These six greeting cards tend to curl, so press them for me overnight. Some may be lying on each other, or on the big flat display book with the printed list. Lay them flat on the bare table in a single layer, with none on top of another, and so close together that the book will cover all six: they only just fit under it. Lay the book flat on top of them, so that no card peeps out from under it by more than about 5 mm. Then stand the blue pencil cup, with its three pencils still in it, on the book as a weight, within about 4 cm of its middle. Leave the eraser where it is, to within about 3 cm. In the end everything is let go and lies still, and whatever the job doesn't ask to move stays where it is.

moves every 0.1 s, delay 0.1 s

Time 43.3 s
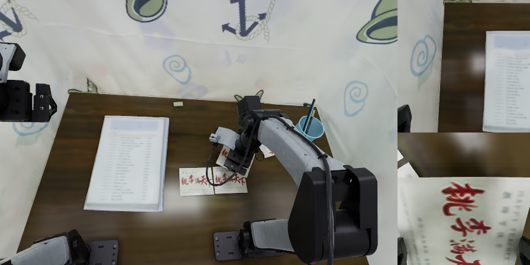C561 R545667319500600503536497593089 L423604314497589545600499507098

R461497514502486501500
R462498513502486501500
R461499514502486501500
R461499515502485501500
R463500515503485501500
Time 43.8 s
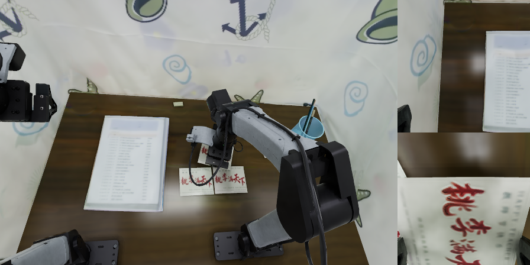C561 R531668322500600501518499598089 L423604314497589545600499507098

R473499512503489502500
R479501511503490502500
R481502510503491502500
R481503510502490502500
R484502508502491502500
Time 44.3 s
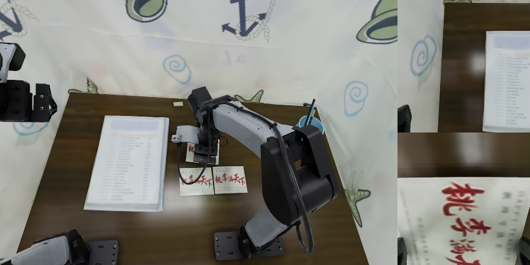C561 R521671325500600502505498600089 L423604314497589545600499507098

R486501509502492502500
R487500508503493502500
R487500508503493502500
R488499507502493502500
R488499507502494502500
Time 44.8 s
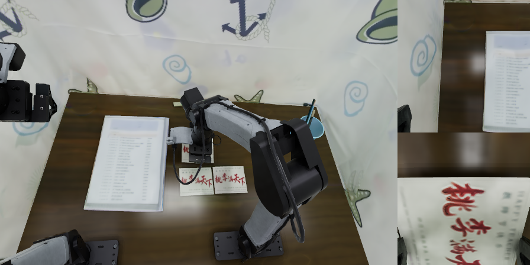C561 R517673326500600501497499600089 L423604314497589545600499507098

R489499507502495503500
R491497506502496503500
R493496506502497503500
R494495506502497503500
R494495505502497503500
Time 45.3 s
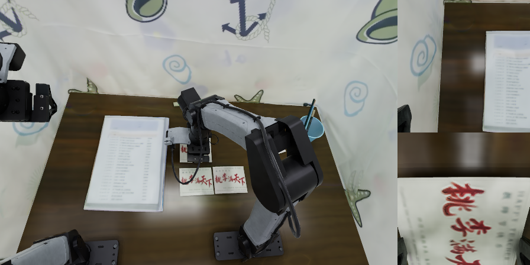C561 R516674327500600501495499600089 L423604314497589545600499507098

R494496505502497503500
R494496505502497503500
R495496504502498502500
R497497502
R498497501
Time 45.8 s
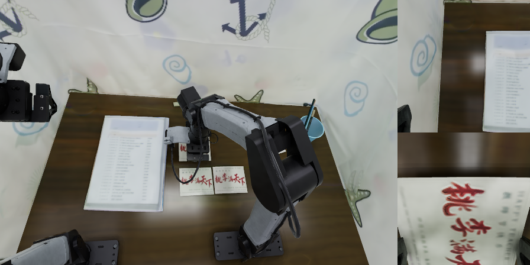C561 R515674328499600503493497600089 L423604314497589545600499507098

R499498501
R499498501
R499498501
R499498501
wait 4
R501502499499500500500
R502505498498500499500
R503508498
R503510497497500498500
R504513496496500497500
R505515495495500497500
R505513495495501497500
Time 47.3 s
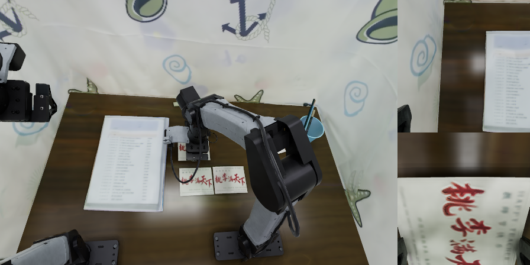C561 R514675328499600502492498600089 L423604314497589545600499507098

R504510496496501498500
R504508497497501498500
R504507497497500498500
R504507497497500498500
R504507497497500498500
R504506497
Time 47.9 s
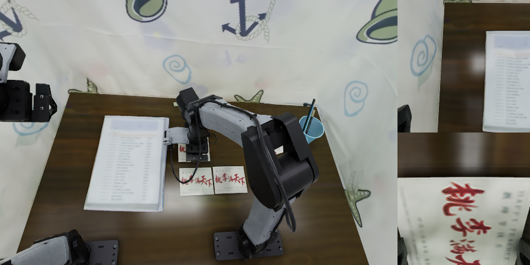C561 R514676328500600501492499600089 L423604314497589545600499507098

R503504498
R502502499
hold
hold
hold
R501501499500500500514
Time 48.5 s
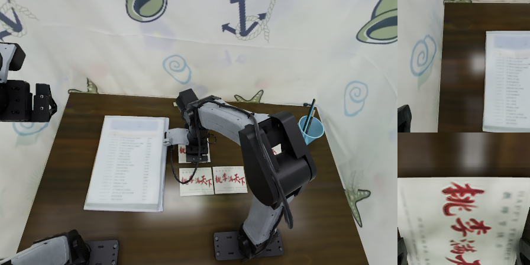C561 R514677328500600500492500600089 L423604314497589545600499507098

R501500499500500500510
R501500499500500500507
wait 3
R500496500501500501500
R499491502502500502500
R497485503504500503500
R496479505507500504500
R510473509506502504500
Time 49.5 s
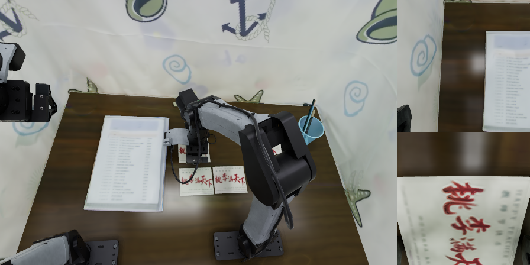C561 R514676328500600501491499600098 L423604314497589545600499507098

R524472511504503502500
R532476512503504501500
R534480515503503501500
R536481516504503501500
R536482516504502501500
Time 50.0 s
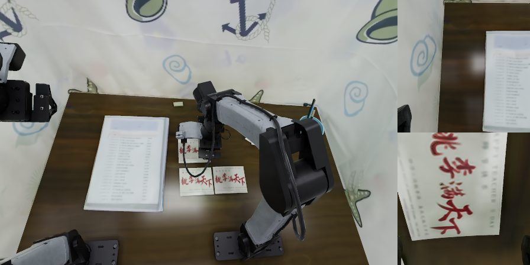C561 R525670330500600501498499600098 L423604314497589545600499507098

R536483517504502501500
R537484517504501501500
R535485518505501501500
R536486519505501501500
R537487518504501501500
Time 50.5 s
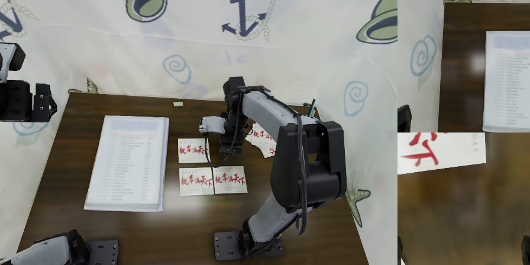C561 R542669334500600500504500600098 L423604314497589545600499507098

R536488518504502500500
R537492517503502500500
R538496516502501500500
R538499515501501500500
R538501515500501500500
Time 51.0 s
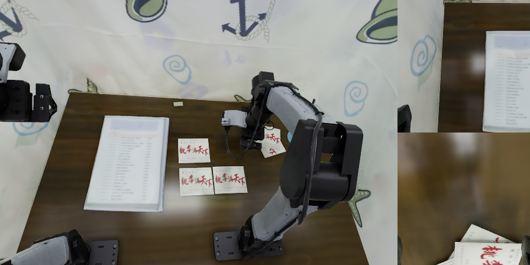C561 R559666339500600503510497599098 L423604314497589545600499507098

R536502515501501499500
R534503515501502499500
R524501511
R520503510
R518505510501500499500
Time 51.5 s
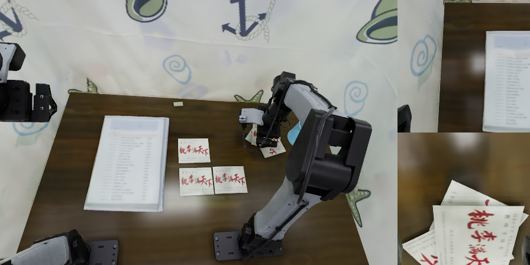C561 R572668343501600502514498599098 L423604314497589545600499507098

R517507509501501499500
R516506509
R514503510
R512502510502501499500
R511502510
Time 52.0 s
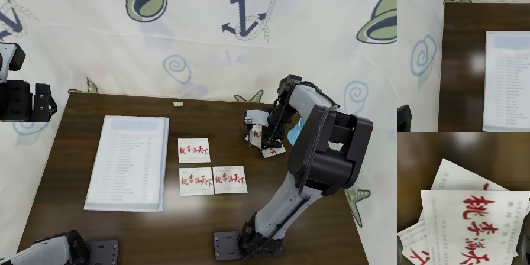C561 R578671343501600500515500599098 L423604314497589545600499507098

R511503509
R512503509502502499500
R510501509
R508500508
R505498508
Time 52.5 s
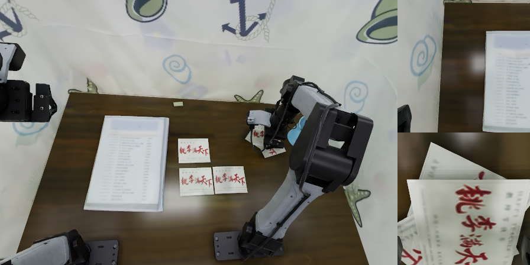C561 R580673344501600500516500599098 L423604314497589545600499507098

R505498507
R505498507
R505498507
R504499505
R502500503
hold
